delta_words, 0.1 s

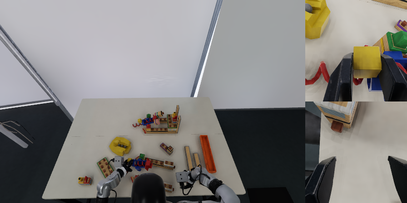R 162 961 239, -50 87 -1, -10 -5 99, 54. L -138 928 352, 39 48 79, 90 -39 -20, 24. Camera 1015, 0 74 67, 100 0 0

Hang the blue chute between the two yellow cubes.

R left 28 up 9 near 31 tipnear 2 cw 7 tipleft 10 open 1 L right 0 tipaway 0 close 15
